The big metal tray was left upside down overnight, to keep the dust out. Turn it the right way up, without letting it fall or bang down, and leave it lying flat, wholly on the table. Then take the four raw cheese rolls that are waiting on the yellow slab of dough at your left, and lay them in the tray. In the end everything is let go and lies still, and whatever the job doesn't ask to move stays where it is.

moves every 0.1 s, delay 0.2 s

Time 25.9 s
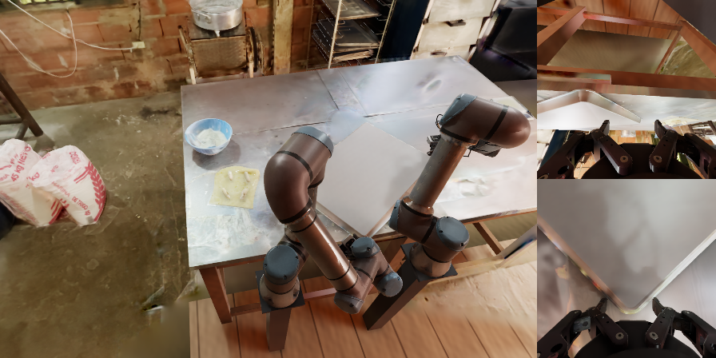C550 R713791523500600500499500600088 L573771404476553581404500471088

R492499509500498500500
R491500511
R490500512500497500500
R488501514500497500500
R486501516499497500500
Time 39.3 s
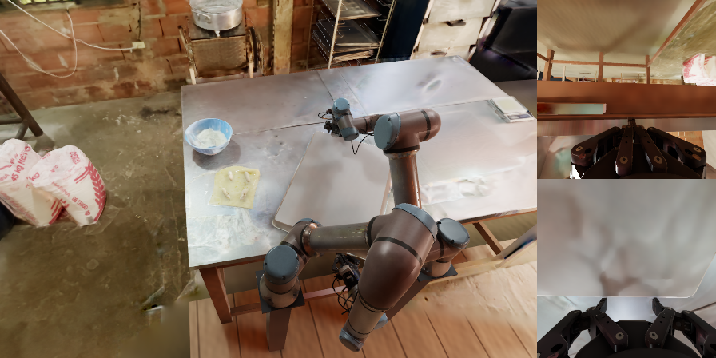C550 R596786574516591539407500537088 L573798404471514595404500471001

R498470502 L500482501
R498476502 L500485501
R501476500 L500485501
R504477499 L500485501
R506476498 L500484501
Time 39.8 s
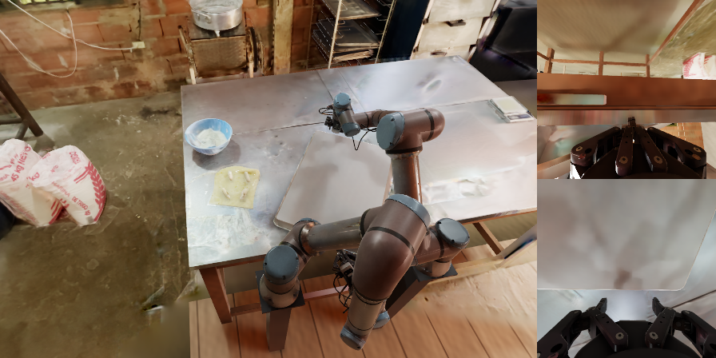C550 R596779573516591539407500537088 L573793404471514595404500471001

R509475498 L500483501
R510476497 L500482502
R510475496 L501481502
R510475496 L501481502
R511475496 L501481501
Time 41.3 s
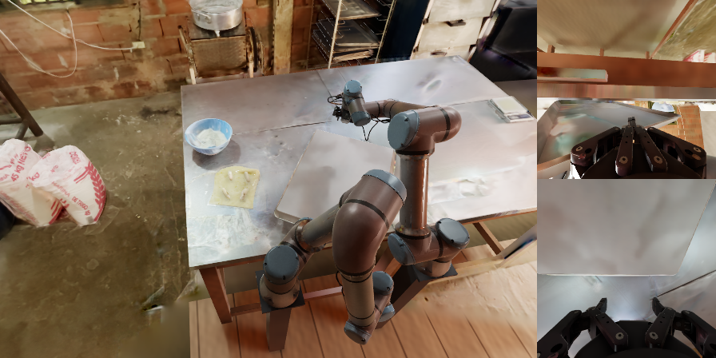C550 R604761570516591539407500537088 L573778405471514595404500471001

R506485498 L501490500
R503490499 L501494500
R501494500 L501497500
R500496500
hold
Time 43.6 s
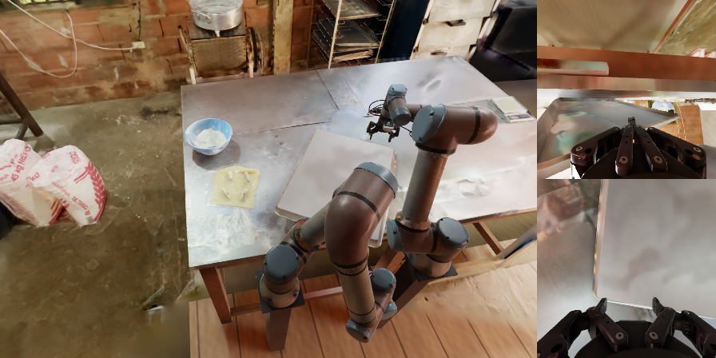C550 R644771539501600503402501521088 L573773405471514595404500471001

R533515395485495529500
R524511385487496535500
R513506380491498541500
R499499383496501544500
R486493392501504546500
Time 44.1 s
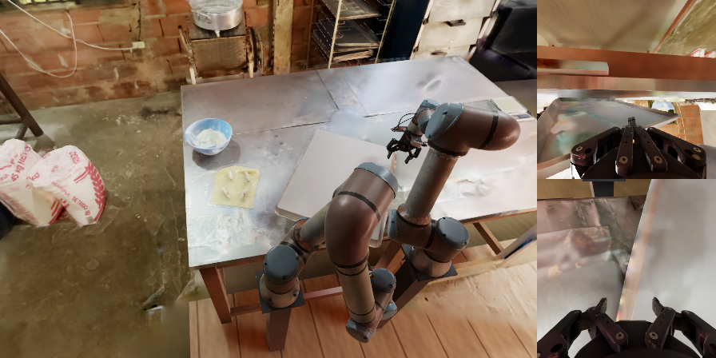C550 R658776508474595483404477517088 L573773405471514595404500471001

R475487405507507545500
R467483421511511543500
R463479437515514540500
R462477452518516536500
R463477466519518532500
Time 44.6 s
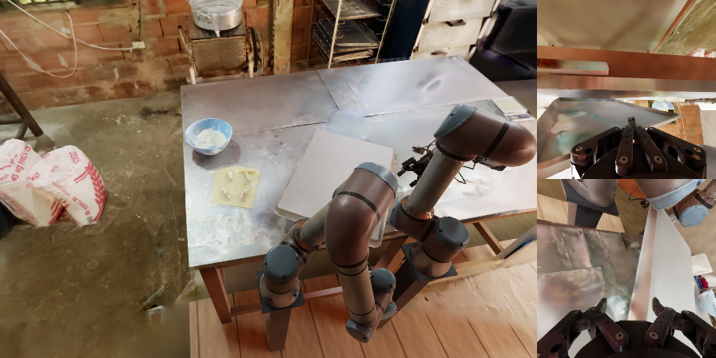C550 R655775476434573485425436519088 L573773405471514595404500471001

R467478478520519527500
R471480487519518522500
R477482494517517518500
R482486498513514513500
R488490500510511509500
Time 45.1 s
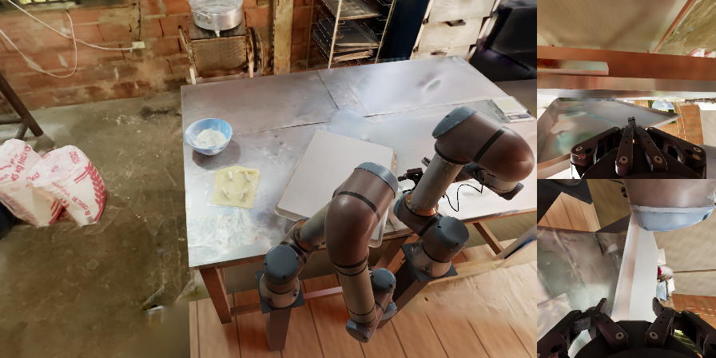C550 R644768466413548511453413515088 L573773405471514595404500471001

R492493500506507506500
R495496500504504504500
R497498500502502502500
hold
hold
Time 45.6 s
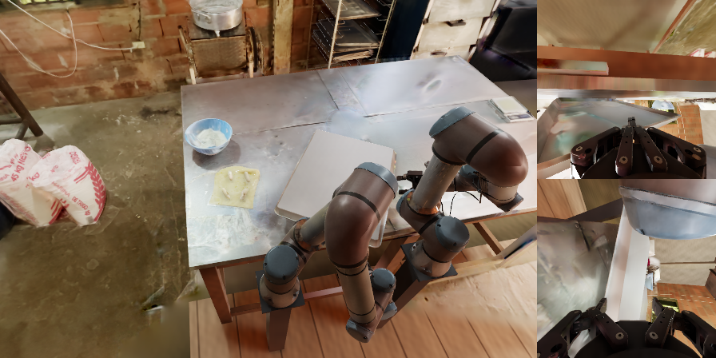C550 R641765466411538525463408510088 L573773405471514595404500471001

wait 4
R500506500
R499512500
R498518501
R497521501
R496523501
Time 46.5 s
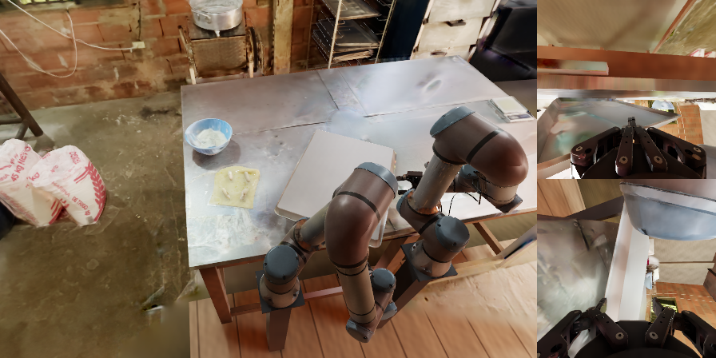C550 R640766466411537526464407510088 L573773405471514595404500471001

R496524501
R497521501
R492516503
R487511505500500501500
R483508507
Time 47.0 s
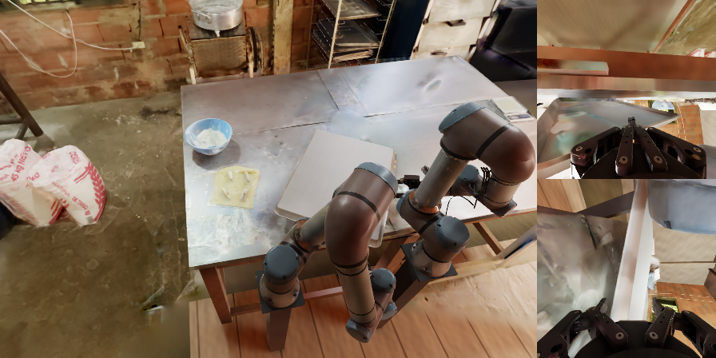C550 R639772466411537526464407510088 L573773405471514595404500471001

R480506508500500502500
R478505508
R477505509500500503500
R477504509
R482497507501500504500
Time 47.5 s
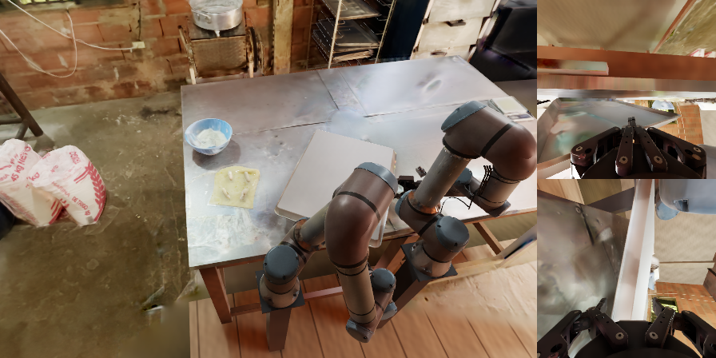C550 R634775468410536526465407510088 L573773405471514595404500471001

R487490505502500505500
R492483503502500506500
R495479502502500507500
R498476502502500507500
R499475501502500507500
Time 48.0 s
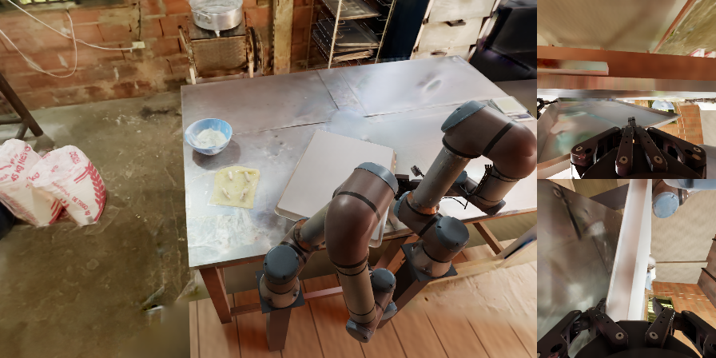C550 R629773470409532526470405509088 L573773405471514595404500471001

R499475501502500507500
R499475501502500507500
R500481501502500506500
R499480502502500506500
R499480502502500506500
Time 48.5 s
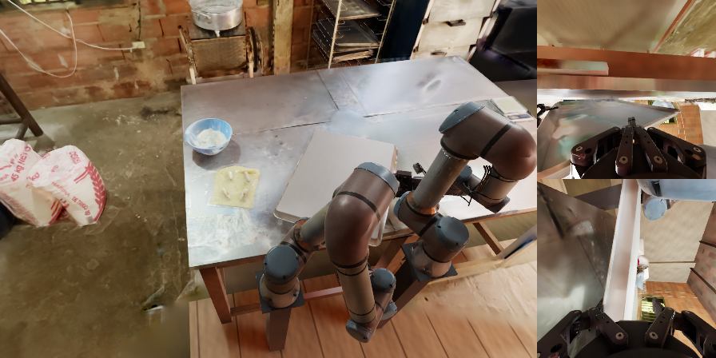C550 R628766470407524527477403507088 L573773405471514595404500471001

R499478502502500506500
R499476502502500506500
R499475502502500506500
R499475502502500506500
R499475502502500506500
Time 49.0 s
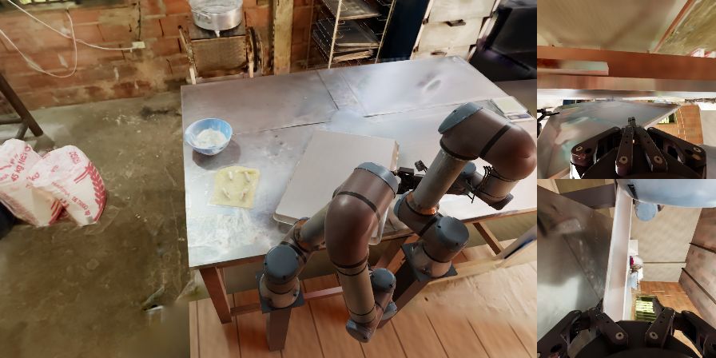C550 R628760470405518527483402505088 L573773405471514595404500471001

R498474502502500507500
R499480501502500505500
R499480502502500505477
R499480502502500504477
R499478503502500504477
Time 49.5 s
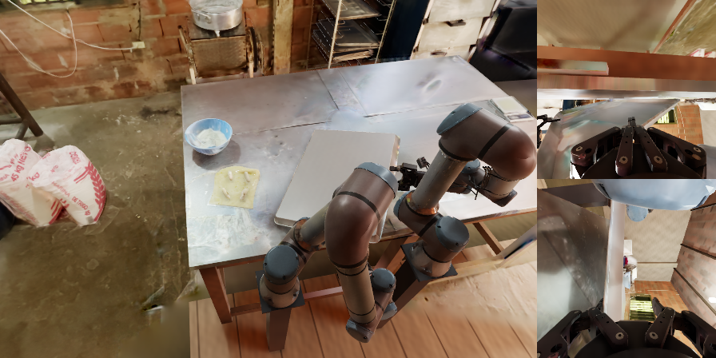C550 R627753471404511527490401503088 L573773405471514595404500471001

R499477504501500504490
R498476504501500504484
R498475504501500504500
R499480504501500503500
R499481507501500503475
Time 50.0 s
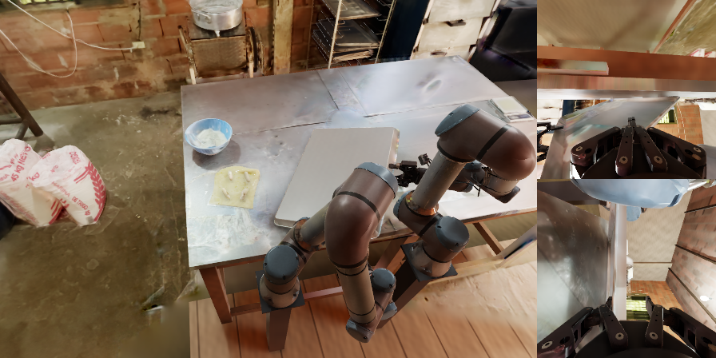C550 R627746471404506528494400502065 L573773405471514595404500471001

R500483510501500502475
R500482513501500502475
R500482515
R500482517500500501482
R500482517
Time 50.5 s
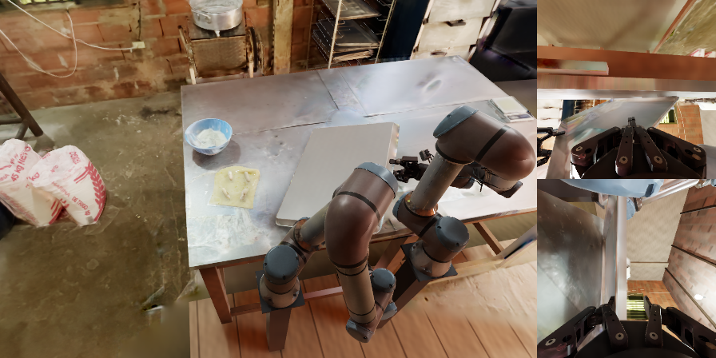C550 R627741474404503528497400501051 L573773405471514595404500471001

R500482517500500501500
R499483518500499501480
R499484520500499500480
R499485521500499500480
R499486521
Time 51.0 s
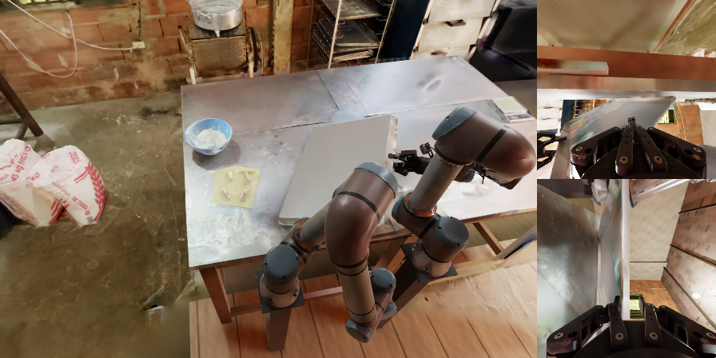C550 R626735478404502528498400501040 L573773405471514595404500471001

R498487522500499499487
R499490517
R499490517500499499480
R499490518500499499480
R498489519500499499480
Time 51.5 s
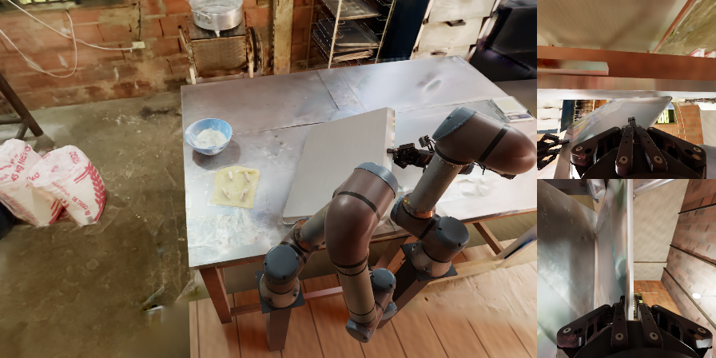C550 R626731484404503527498400501021 L573773405471514595404500471001

R498488521
R498487521500499500484
R499490517500499500484
R499493512500499500484
R500496507
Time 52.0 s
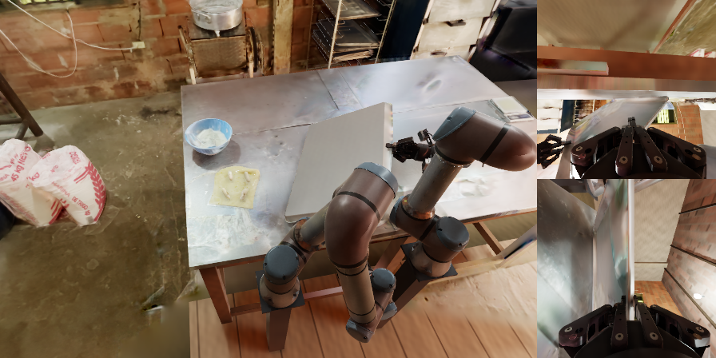C550 R625728490403503526497400501016 L573773405471514595404500471001

R500498504
R500499502
hold
hold
R500495505500499499490 L499499500
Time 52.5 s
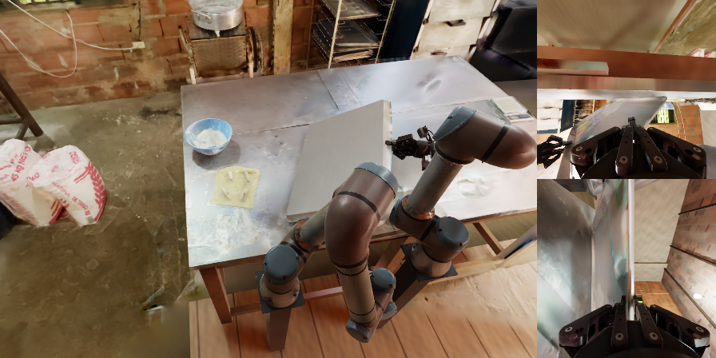C550 R625727492403503525497400501016 L573773405471514595404500471001

R499491509499498498490 L499498501499499500500
R498487512499496498490 L499497501
R498485514499495497490 L499496501498499499500
R497484515499495497490 L499496501
R497483516500495497490 L499496501498499499500
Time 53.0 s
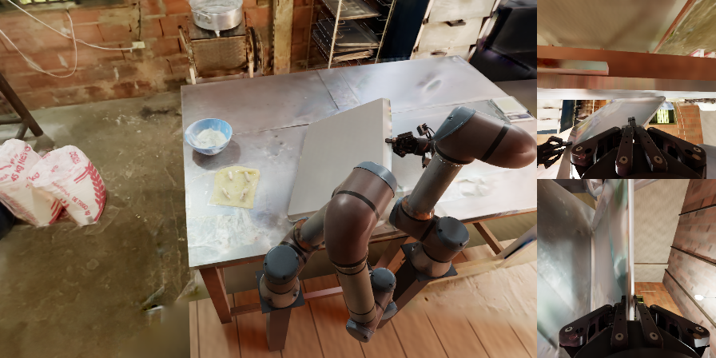C550 R625725494403505524496400501016 L573773405471515595404500471001

R497483516500495497490 L499495502498498499500
R497483516500495497490 L499495502498498500500
R498487512500496498490 L499496502
R498487512499496498490 L499496501498499500500
R498486511499496497490 L499495501497498499500
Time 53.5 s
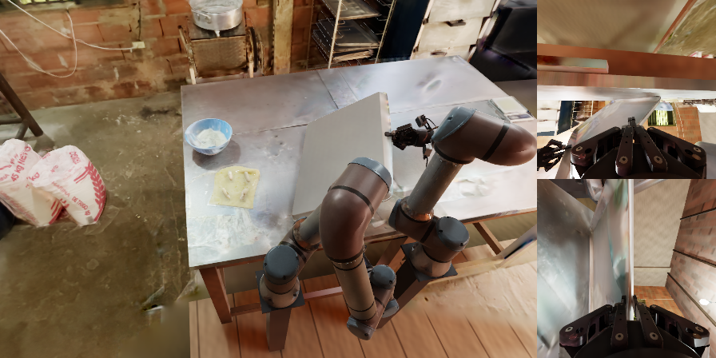C550 R624720499402508518492400501015 L573772406470517594405500470001

R498484512499495497490 L499495501497498499500
R498483513499495496490 L499494502496498499500
R498482514500494496490 L499494502496498499500
R498481514500494496490 L499493502496498499500
R498481514500494496490 L499493502496498499500
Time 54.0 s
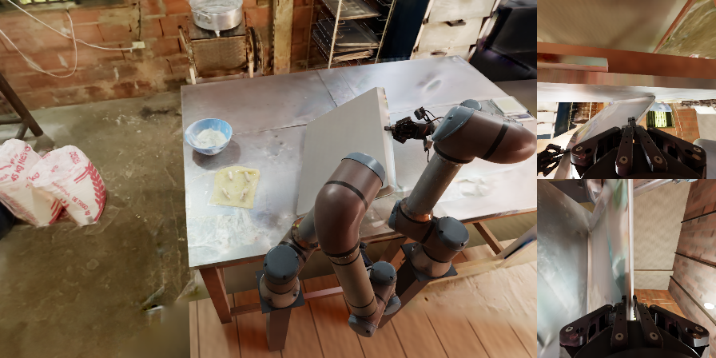C550 R624716503402511514489401502014 L573770406469520593405500468001

R498481514500495496490 L499493502497498499500
R498481514500495496490 L499492502496497498500
R498481513500495495490 L499491503495497498500
R498481513500494495490 L498490503494497498500
R498481513499494494490 L498489504494497498500
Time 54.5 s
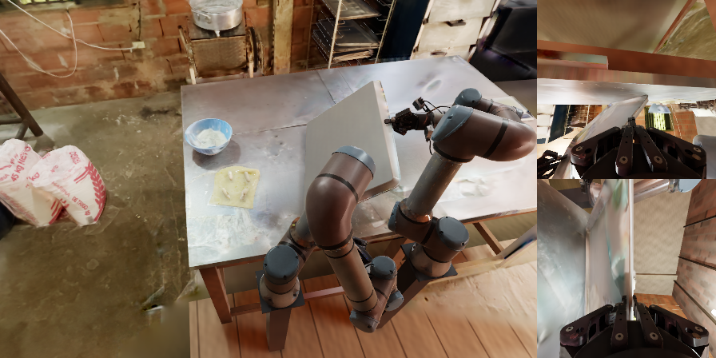C550 R623710507401515508485401501014 L573768407467524591406500466001

R499481513500494494490 L497489504493497498500
R499481514500494494490 L497488504493496497500
R499481514500494494490 L497488504493496497500
R499486510500495496490 L498491503495497498500
R499485509500496495490 L497489504494497497514
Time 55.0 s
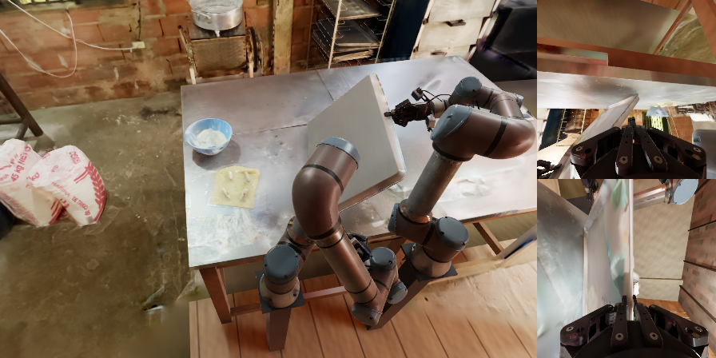C550 R622704511402520502480402500013 L572765408465531588407500463001

R500484508500496494490 L496488505493497497505
R500482508500496493490 L495486506491496496505
R500480509500495493490 L495484506490496496505
R500479509500495492490 L494483507490496495493
R500483507500496494490 L495486506491497496500
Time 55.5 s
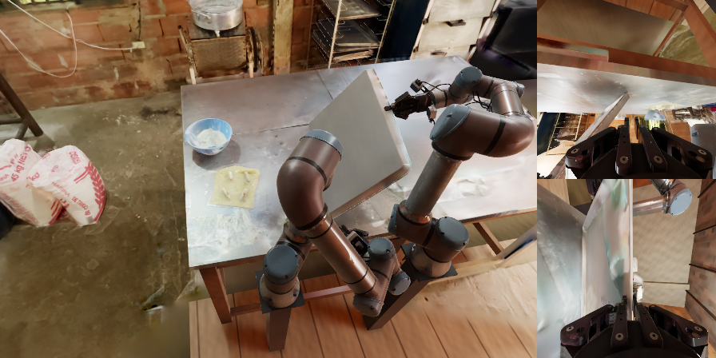C550 R622699515403526497474403499012 L571762409463538585408500460010

R501483506500497494490 L494485507491497496500
R502482505501497494490 L493484507490498495500
R502480505501497493490 L493483508488498495495
R502479505501497493490 L492482509487498494514
R502483504501498494490 L494486507490498495500
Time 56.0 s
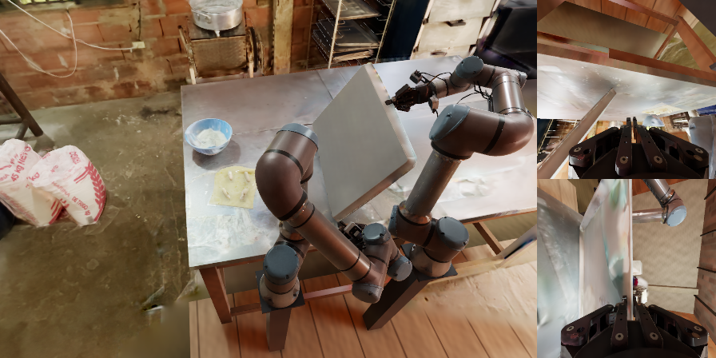C550 R622693517406532494468405498012 L569757411462548579410500457006

R502483504501499494490 L493486508489499495500
R503483504501500494490 L492486509489499494508
R504482505501500494490 L491485510487500494495
R503484504501500494490 L492487509489500494490
R503483505501500494490 L491487509489501494492
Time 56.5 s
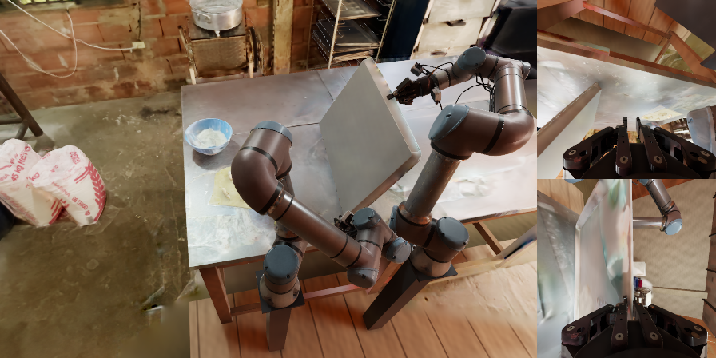C550 R623688518408538492462408497010 L567752414464559572411500455020

R503484506501500493490 L489487509489501494500
R503485507501500493491 L489487509489501494500
R502486508501500492491 L487487510488501494500
R501487509501500492492 L486487511488501494500
R500488510501500493492 L486488511488501494500
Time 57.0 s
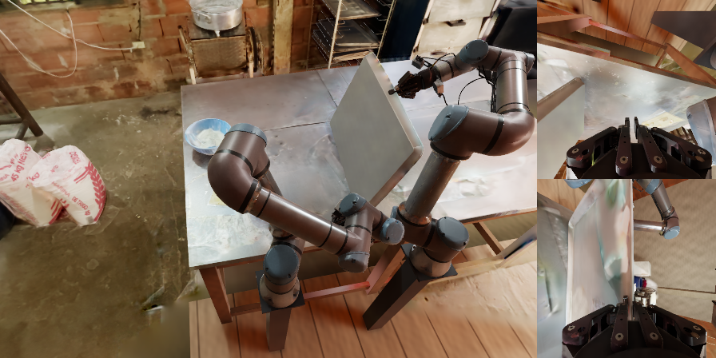C550 R623683520411544492456410496008 L564748416468570564410500456011

R497491509501500492493 L485488511488502494500
R493493509501500491493 L485488511488502494500
R491495508501500490494 L485488511488502494500
R486498505501500491494 L487490510489502495500
R482500502501500492495 L489492508491502496500
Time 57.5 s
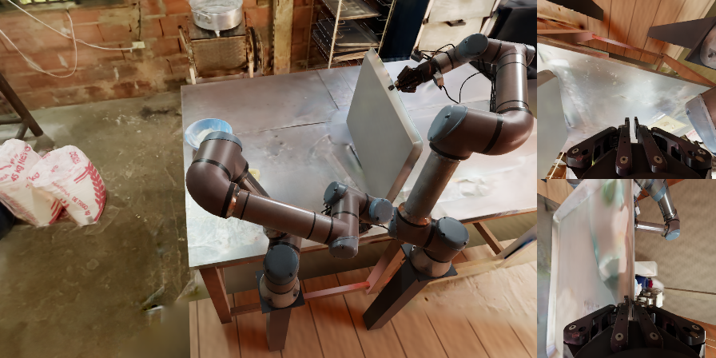C550 R623680523415552493448414496006 L559745420474579555410500457011

R480502499501500492494 L491494507493501497500
R478502498501500493495 L492495506494501497500
R477504497501500493495 L492495505495501498500
R477504497501500493495 L493495505495501498500
R477504496501500493495 L493495505495501498500
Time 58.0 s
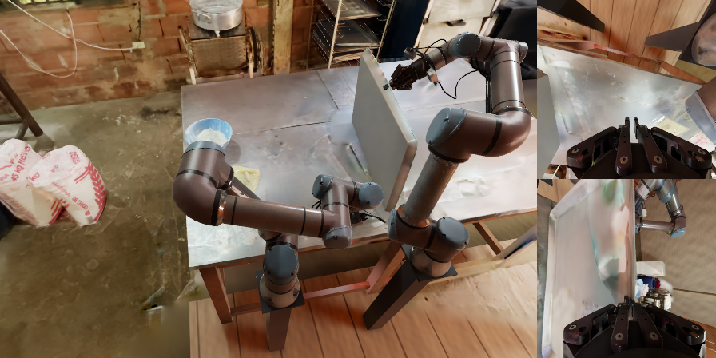C550 R618680524420559493441419495006 L556742422478585548409500459011

R477505496501500494495 L491495506495501497506
R477505496501500494495 L489495506494501497506
R477506496501500495495 L488495507494502497506
R477506496501500495495 L486495508493502497506
R477506496501500496495 L486495508493502497500
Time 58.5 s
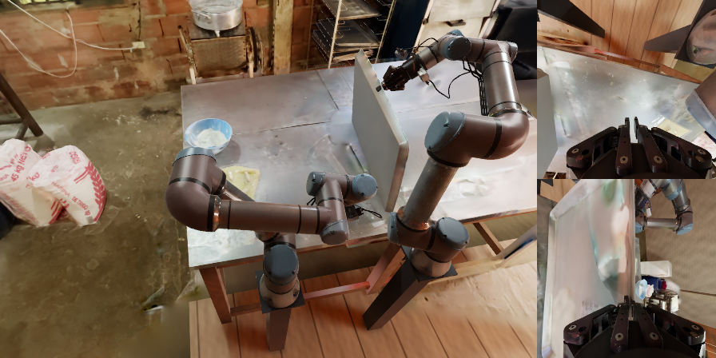C550 R611682523424564493436423495006 L553741424481588544408500460014

R476506496501500496495 L486495509493502497500
R476506496501499496495 L486494509493502497500
R476506496501499496495 L486494509493502497500
R482504497501500497495 L489495507494501497500
R483505497501500496495 L488496507494501497500
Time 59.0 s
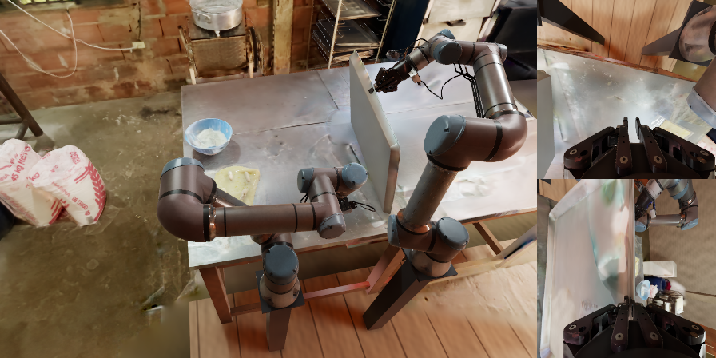C550 R603684522427568493433426494006 L549740426484591538408500462017

R482505497501500496495 L487496507494501497500
R481506497501500495495 L485496508494502497500
R479507497501500495495 L483496508494502497500
R478507497501500494495 L482496509493502497500
R478508496500500494495 L482495509493502497500
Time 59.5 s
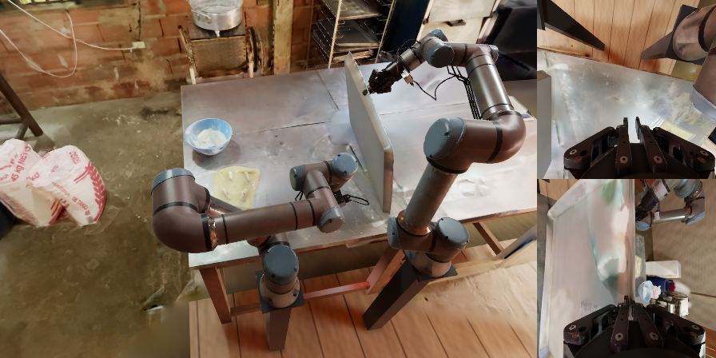C550 R598685522430571493430429493006 L545739428487594532407500463017

R477508496500500494495 L481495509493502497500
R477508496500500494495 L482496509493503498500
R483506497501500496495 L486497507495502498500
R483507498501500496495 L486497507495502498507
R483508498501500496495 L485497507495502498507
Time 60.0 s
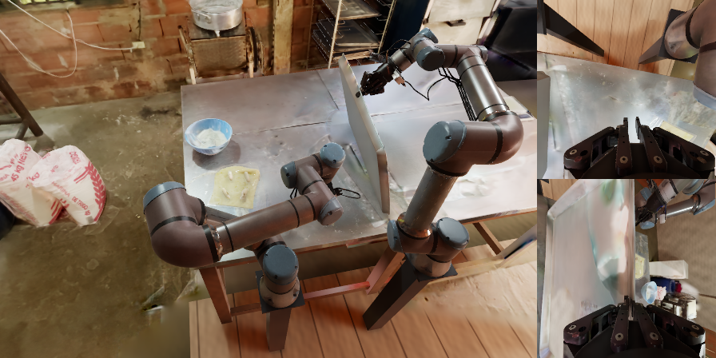C550 R591687521434575494425434493006 L539737431491596525406500465017

R481509498501500495495 L483497508495502498507
R480510497501500495495 L481497508495502498507
R479511497500500494495 L480497508495502498500
R479512497500499494495 L480497508494503498500
R479512497500499494495 L480497509494503498500
